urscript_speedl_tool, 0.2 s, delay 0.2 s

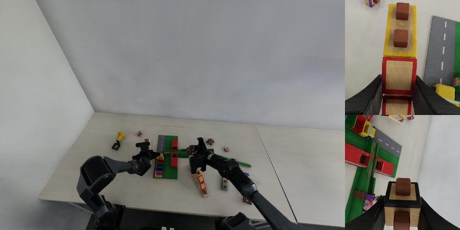R 127 635 360, -44 60 67, -15 -78 61, 31. L -135 813 442, -9 70 70, 99 -3 16, 31. Camera 906, 2 72 69, 100 -3 0

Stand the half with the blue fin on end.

speedl(in_tool([0.017, 0.015, -0.001, -0.55, 0.17, 0.32]), a=5) # right
rq_move(255) # right
speedl(in_tool([0.053, 0.086, -0.045, -0.49, -0.09, -0.49]), a=5) # left
rq_move(255) # left
